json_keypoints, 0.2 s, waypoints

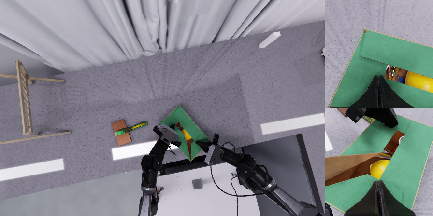R 281 -22 114, 41 65 -63, 85 -53 1, 0. L 388 87 116, 52 -53 -67, -70 -71 0, 0. Camera 430 129 867, 8 -1 -100, -20 -98 0
{"right": {"points": [231.5, -100.6, 190.4, 272.6, -16.9, 114.2, 289.6, -27.4, 114.4]}, "left": {"points": [324.8, 149.9, 196.0, 380.7, 79.8, 115.7, 394.8, 93.9, 115.6]}}

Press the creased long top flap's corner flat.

{"right": {"points": [231.5, -100.6, 190.4, 272.5, -16.8, 114.3, 289.5, -27.3, 114.5]}, "left": {"points": [298.9, 165.7, 215.8, 349.0, 88.7, 138.1, 364.4, 101.4, 137.9]}}
